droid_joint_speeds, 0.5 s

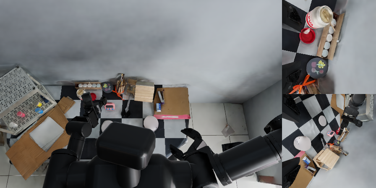R joints 38 -123 52 -141 -27 -42 -39, 169 -200 286, 52 63 -57, 77 -64 0, 82. L joints 12 18 -5 -109 42 39 31, 439 262 67, 69 10 -72, 24 -97 9, 70. Camera 41 -38 1322, 33 1 -95, 0 -100 -1

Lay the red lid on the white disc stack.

[0.00, 0.00, 0.00, 0.00, 0.00, 0.00, 0.00, 0.00, -0.14, -0.07, -0.03, 0.17, 0.25, -0.13, 0.63, 0.15]
